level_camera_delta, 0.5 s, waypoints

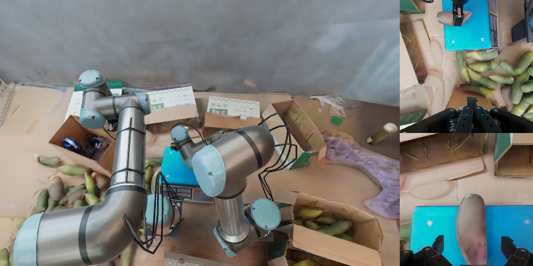R -87 1081 527, 2 98 21, 99 0 -10, 87. L -365 819 516, 0 100 0, -15 0 -99, 1. Camera 1272, -1 86 51, 100 1 0

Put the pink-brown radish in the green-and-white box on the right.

R501561509500497500499 L500500500500500500499
